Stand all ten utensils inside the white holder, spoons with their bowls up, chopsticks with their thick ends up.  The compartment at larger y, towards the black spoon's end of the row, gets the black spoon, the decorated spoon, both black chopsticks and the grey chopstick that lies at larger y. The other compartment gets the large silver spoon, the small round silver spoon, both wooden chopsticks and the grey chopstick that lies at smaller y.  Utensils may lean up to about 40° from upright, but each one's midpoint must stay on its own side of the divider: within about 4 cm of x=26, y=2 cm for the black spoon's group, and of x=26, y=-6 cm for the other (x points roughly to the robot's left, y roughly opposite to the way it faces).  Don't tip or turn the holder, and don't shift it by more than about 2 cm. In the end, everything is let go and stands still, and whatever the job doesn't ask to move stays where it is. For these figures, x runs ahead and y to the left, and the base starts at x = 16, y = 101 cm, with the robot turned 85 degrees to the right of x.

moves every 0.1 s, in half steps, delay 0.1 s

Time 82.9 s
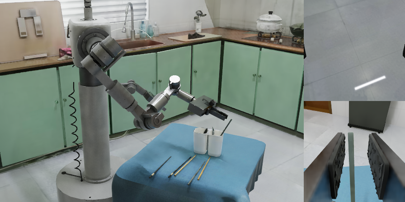C519 R597671671579527446444497417020e491669653 L521734871571566525530504405094e388679831 E500537

hold
R484484511
R467470523
R450456511508506501506
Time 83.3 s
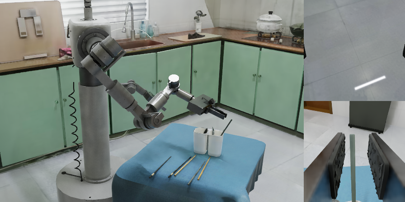C519 R595668672580527446445496417020e490669654 L521734871571566525530504405094e388679831 E500537

R439444493514510502506
R465466493508506502500
R492492499
hold
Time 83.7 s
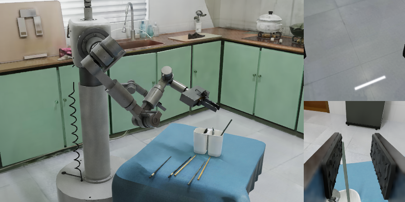C519 R586659673577530444441501419026e488668658 L521734871571566525530504405094e388679831 E500537

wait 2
R500506494504502501500e500500500
R500524475511508506500e501500498
R501546452517516512500e500500494
R497568432526522517500e501500490
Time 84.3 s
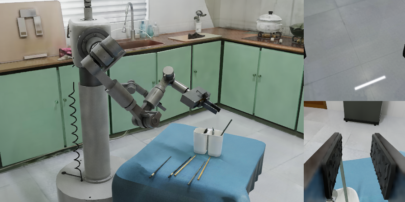C519 R587663669574536443438503421026e488668657 L521734871571566525530504405094e388679831 E500537

R491584417534528519500e501502485
R482598406539534521500e499502483
R471604402545540523500e500502479
R460608405549544524500e504500476
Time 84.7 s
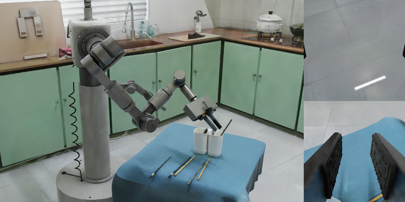C519 R584682651554561442421511439026e488669654 L521734871571566525530504405094e388679831 E500537

R451606410552548521500e503500472
R446598419555550520500e504502470
R445586430553550517500e504500470
R446574440552552515500e504500468
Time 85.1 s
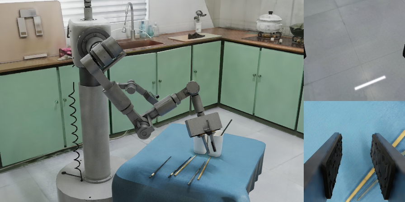C519 R574704633524588458404515476026e489669649 L521734871571566525530504405094e388679831 E500537

R449562450549550512500e503500465
R455548456546546509500e500500466
R462534462540542507500e502500469
R470524469534538505500e500500473
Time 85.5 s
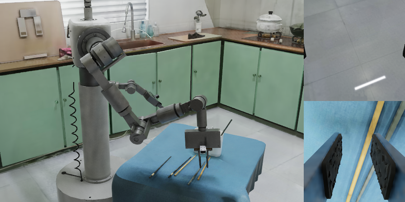C519 R564716623506599487402508516026e490669642 L521734871571566525530504405094e388679831 E500537

R478516476528530503500e501500477
R485508482521522501500e499500483
R492504491513514500500e499500489
R497502497504504501500e499500496
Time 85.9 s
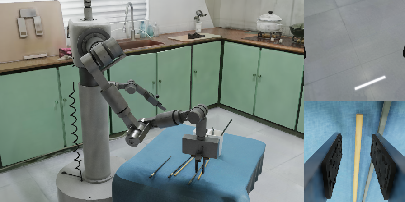C519 R560720618503600505407501536026e490669638 L521734871571566525530504405094e388679831 E500537

hold
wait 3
R501510503500502500491
R503518505500502500491
R503520509
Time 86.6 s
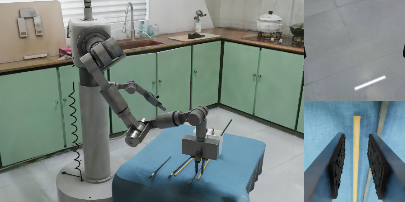C519 R560721618503600506407500537019e490669637 L521734871571566525530504405094e388679831 E500537

R503522509
R504522508
R504522508
R501512504500500500483
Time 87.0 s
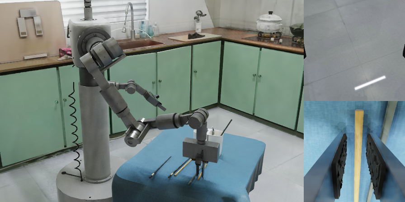C519 R561725620503600506407500537018e489669638 L521734871571566525530504405094e388679831 E500537

R499502502500500500483
R500500500500500500495
hold
R500500500500500500495
R497484497
R494468494
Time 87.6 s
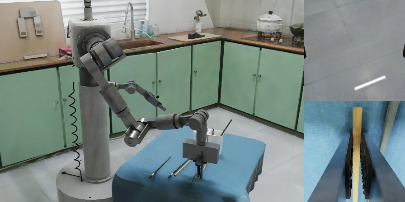C519 R561726620503600506407500537006e489670639 L521734871571566525530504405094e388679831 E500537

R493452489493498502495
R492440487485494506495
R492436487475492511495
R494436485468490513495
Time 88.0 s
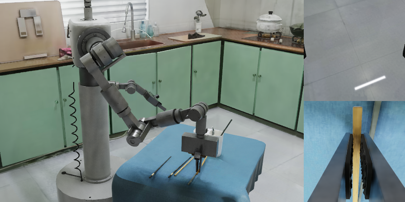C519 R558717618499600499406499535006e491669638 L521734871571566525530504405094e388679831 E500537

R495432488467488512496
R495428490467488510496
R498426493467486510496
R502426494467484510496
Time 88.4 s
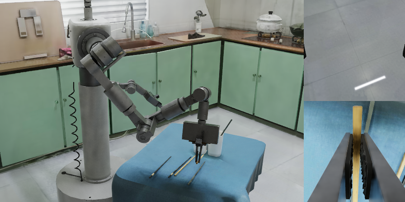C519 R556702616491596474404498526006e498665638 L521734871571566525530504405094e388679831 E500537

R506424500468484508496
R507422504468484507496
R511422510469482505496
R516424516469482505496
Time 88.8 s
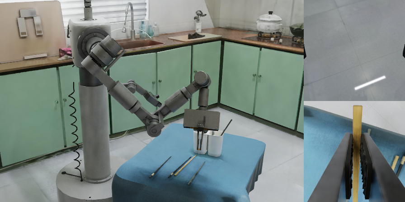C519 R557686616491587451401497514006e505661640 L521734871571566525530504405094e388679831 E500537

R525424525470480503496e526476544
R531422533470478503496e522476555
R533426542472476501496
R536432543473476500496
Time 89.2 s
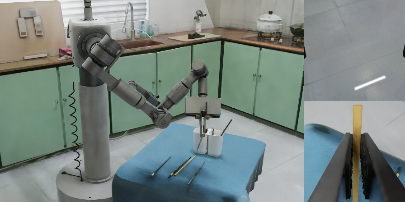C519 R562670621497573432400496500006e510657647 L521734871571566525530504405094e388679831 E500537

R541434549473476498496
R545434555473474498496e505480556
R549434558476472496496e498482558
R549438562478470495496
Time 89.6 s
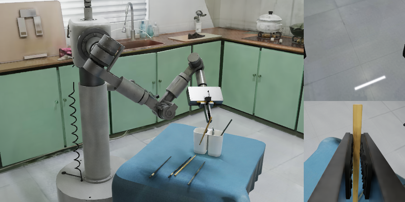C519 R571656631512558419402495482006e512653655 L521734871571566525530504405094e388679831 E500537

R551440563479470493496
R551442563481470494496
R552442565481468494496
R556442569483468493495
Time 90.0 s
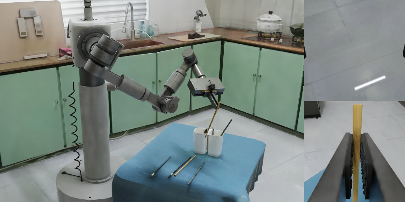C519 R582644644533544416408494461006e513650663 L521734871571566525530504405094e388679831 E500537

R557440571485466493496
R558438574486466491496e496488530
R555444570488466492495e494492525
R551448569490466492495
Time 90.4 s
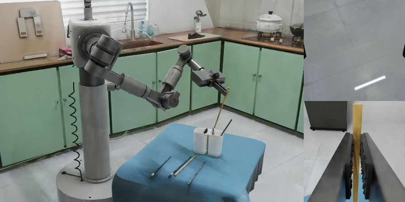C519 R594632660555532423420494440006e513647667 L521734871571566525530504405094e388679831 E500537

R542458552494472494495
R531468540496478494495
R517484520499488497495
R504494506
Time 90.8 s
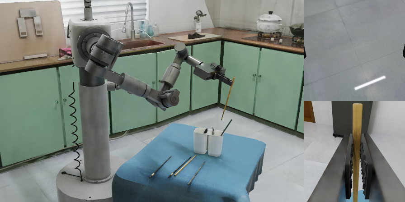C519 R602624670570527433432493427006e513647669 L521734871571566525530504405094e388679831 E500537

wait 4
R498510499
R497522501
R497524503
R495526503
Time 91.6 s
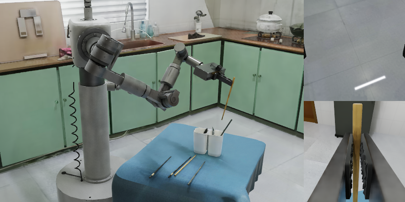C519 R602625670570526434433494426006e513647668 L521734871571566525530504405094e388679831 E500537

R496526501
R496526501
R496526501e480514504
R497526501e479514506
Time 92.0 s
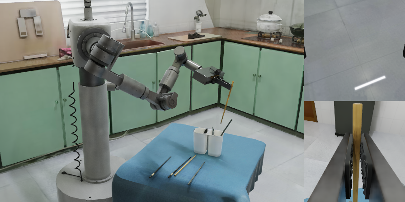C519 R601631671571526434433494426006e510650668 L521734871571566525530504405094e388679831 E500537

R496526501
R495526503
R496526501
R496526501
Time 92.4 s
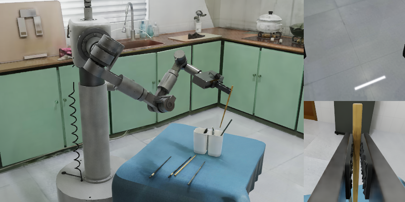C519 R600636671570527434433494426006e507653667 L521734871571566525530504405094e388679831 E500537

R495526503
R495524503
R497524501
R497526501
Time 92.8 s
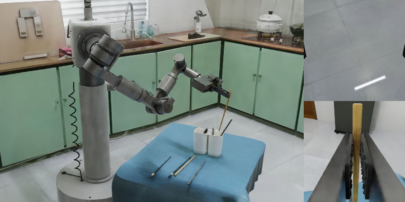C519 R600641671570527434433494426006e505655667 L521734871571566525530504405094e388679831 E500537

R496526501
R496526501
R496526501
R495524503
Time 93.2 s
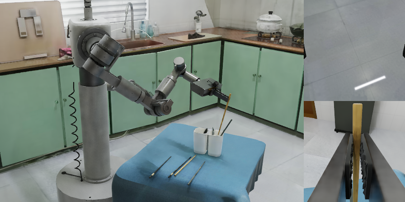C519 R599647671570527434433494426006e503657666 L521734871571566525530504405094e388679831 E500537

R495526503
R497526503
R497526501e501504492
R496524501e501504492
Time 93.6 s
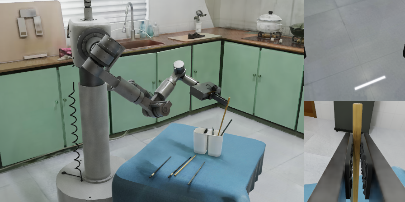C519 R598652672571526434433494426006e501659665 L521734871571566525530504405094e388679831 E500537

R495524503
R496526501
R496526501
R496526501
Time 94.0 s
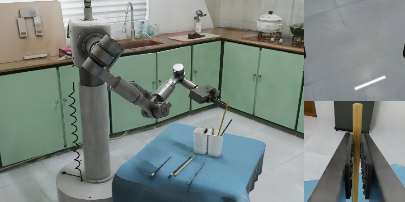C519 R597657673570526434433494426006e500660664 L521734871571566525530504405094e388679831 E500537

R497526503
R495526503
R496524501
R496524501
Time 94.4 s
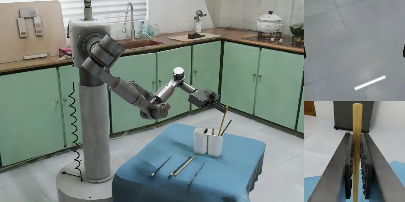C519 R596662672570526434433494426006e498661664 L521734871571566525530504405094e388679831 E500537

R495526503
R495526503
R495526503
R497524501
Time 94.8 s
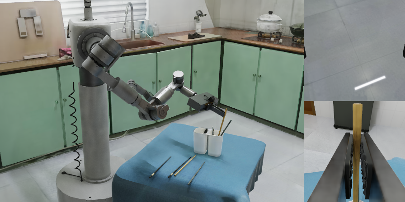C519 R596668673570526434433494426006e496662664 L521734871571566525530504405094e388679831 E500537

R497514501500500500516
R500504500500500500516
R500500500500500500509
hold
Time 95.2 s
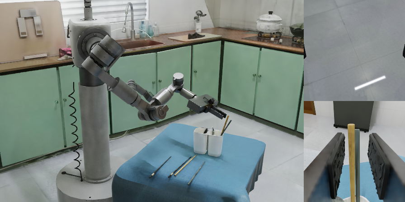C519 R595670673570526434433494426021e495663664 L521734871571566525530504405094e388679831 E500537

hold
hold
R485486514
R472472527
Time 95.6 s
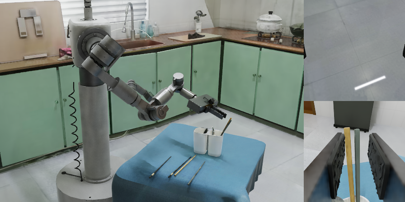C519 R595670674570526434433494426021e495663664 L521734871571566525530504405094e388679831 E500537

R453456521506506500500e499492516
R437444507512510502500e501492515
R432442478522516503530
R429444452528522503530
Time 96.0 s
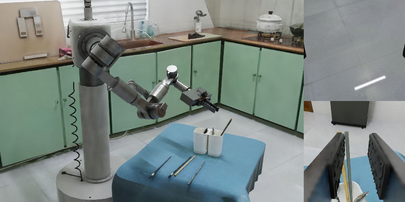C519 R584661676567532433430498429030e494662667 L521734871571566525530504405094e388679831 E500537

R461470466516514501512
R490492491504504499500
hold
hold
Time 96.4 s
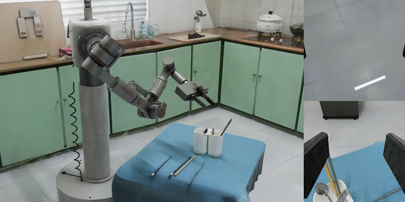C519 R577655671561539431424504436051e494661668 L521734871571566525530504405094e388679831 E500537

R499506497502502501500e498500499
R495524490509504505500e494504498
R489546482518508510500e487508494
R481568473527512513500e482512492
R473584466535516516500e475516488
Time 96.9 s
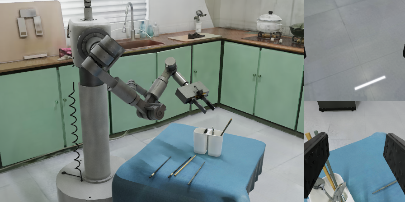C519 R575662668556548432421506439051e493662667 L521734871571566525530504405094e388679831 E500537

R465598459540520519500e471518486
R455606456546524521500e468518483
R447608455548530520500e464520480
R440604453549534518500e463520478
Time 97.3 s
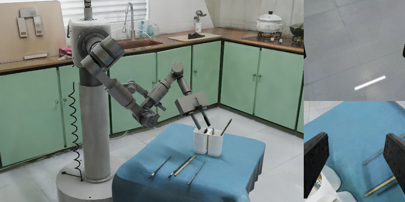C519 R568683660538574445411512456051e487666664 L521734871571566525530504405094e388679831 E500537

R436598452549538516500e462520475
R433592449548544514500e462520473
R431582448547546511500e461518471
R434570445543546510500e461518471
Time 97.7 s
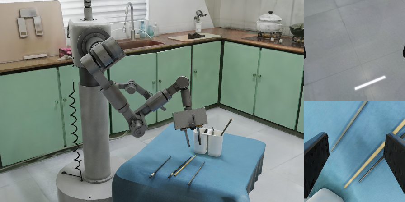C519 R555703650515594469401512489051e479670659 L521734871571566525530504405094e388679831 E500537

R437558442537548508500e463516471
R441548441534546505500e465514472
R445538442528544503500e465514472
R451530444523540501500e469512473
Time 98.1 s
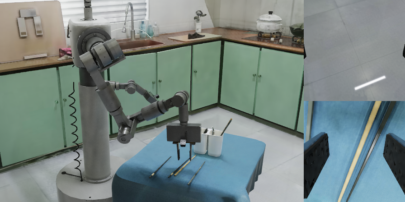C519 R542715638504600493404506526051e472673654 L521734871571566525530504405094e388679831 E500537

R458522448519534500500e472510476
R464516455513528500500e477506480
R475510467508520501500e484504484
R485506480506512500500e490502491
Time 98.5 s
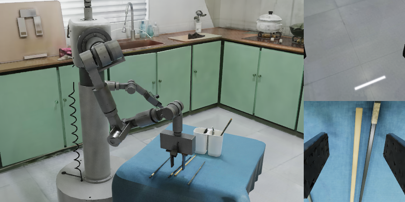C519 R534719628504600504412501548051e467675649 L521734871571566525530504405094e388679831 E500537

R494502492e497500497
hold
hold
hold
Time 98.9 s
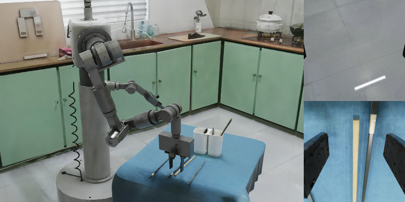C519 R532720626504600506414500551051e466675648 L521734871571566525530504405094e388679831 E500537

hold
R499500496500500500465
R500502494500500500465
R500504494500500500484
R500502494
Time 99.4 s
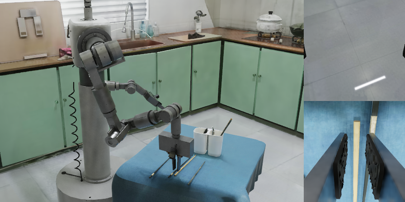C519 R532720625504600506414500552016e466675648 L521734871571566525530504405094e388679831 E500537

R498502493
R498504493
R498504493
R498504493
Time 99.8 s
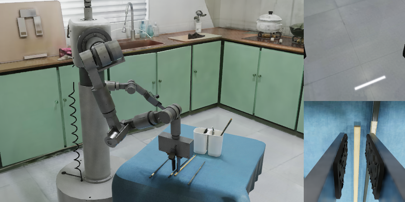C519 R532721624504600507414500552016e466675647 L521734871571566525530504405094e388679831 E500537

R498504493
R499502496e494502485
R497502495e493504483
R496504492
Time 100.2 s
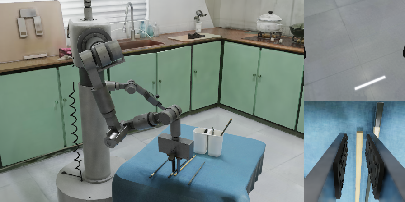C519 R532721623504600507414500552016e465676645 L521734871571566525530504405094e388679831 E500537

R496504492
R496504494
R496504494
R496504494
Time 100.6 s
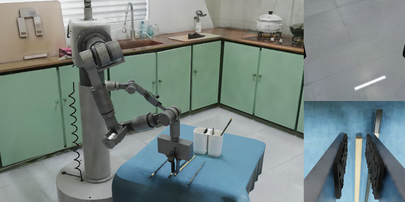C519 R531722622504600507414500552016e464676643 L521734871571566525530504405094e388679831 E500537

R497504495
R496504492
R496502492
R496504494
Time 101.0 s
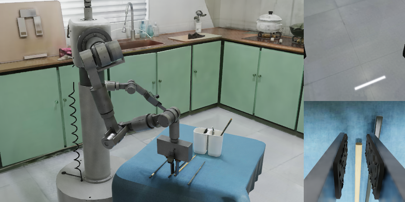C519 R530723620504600507414500552016e463676643 L521734871571566525530504405094e388679831 E500537

R497504495
R496504494e492502485
R496504494e490502484
R496504492
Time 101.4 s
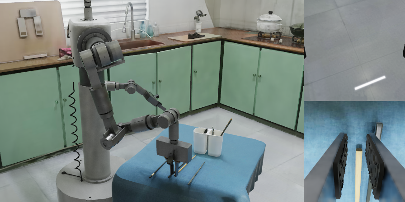C519 R529724619504600507414500552016e462677641 L521734871571566525530504405094e388679831 E500537

R496504492
R497504495
R498506499
R500506500
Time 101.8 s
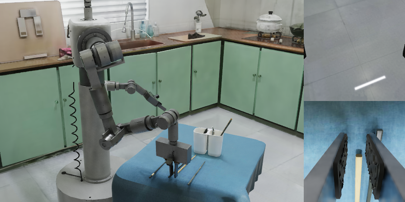C519 R529725618504600506414500552016e461677640 L521734871571566525530504405094e388679831 E500537

R500506500
R500506500
R500506500
hold
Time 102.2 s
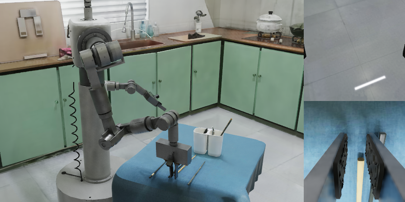C519 R529726618504600506414500552016e461677640 L521734871571566525530504405094e388679831 E500537

hold
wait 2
R495500503
R490500505
R496500511
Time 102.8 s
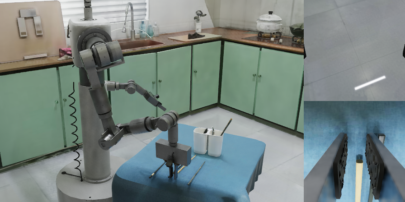C519 R528727618503600506414500551016e460677640 L521734871571566525530504405094e388679831 E500537

R507500517
R511500518
R512498516
R512498516
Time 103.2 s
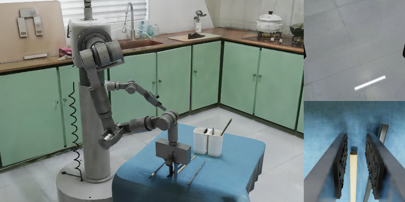C519 R529727621504600507414500551016e460677642 L521734871571566525530504405094e388679831 E500537

R513500519
R511500518
R511502518
R507500511500500500484
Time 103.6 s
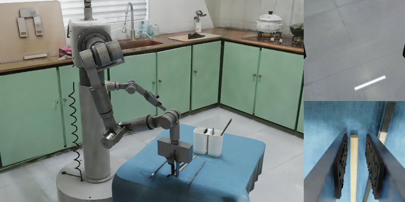C519 R531727625504600507414500551016e461677644 L521734871571566525530504405094e388679831 E500537

R503500503500500500484
R500500500500500500495
R500500500500500500495
hold
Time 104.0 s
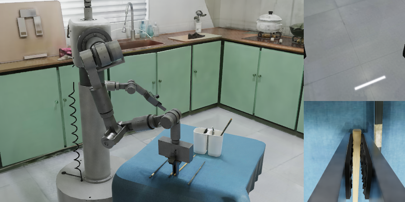C519 R532727626504600507414500551006e462676645 L521734871571566525530504405094e388679831 E500537

R500482500
R502466501
R504452501492494498496
R506444502487488496496
